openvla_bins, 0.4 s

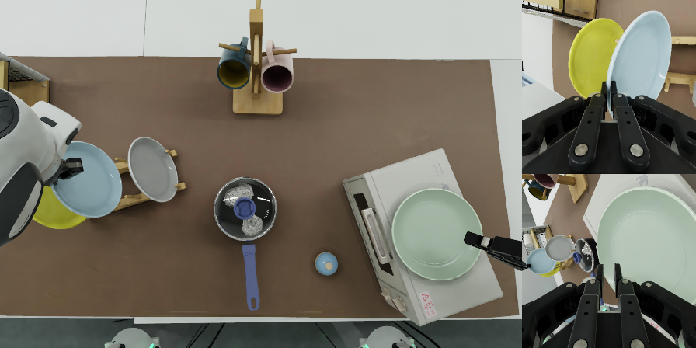R 418 130 558, -67 -26 69, 58 40 71, 16. L -428 12 577, -43 21 88, 86 -22 47, 7. Camera 864, 1 -12 -99

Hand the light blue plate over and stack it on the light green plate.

51 103 119 124 139 152 98 172 136 77 141 154 118 0
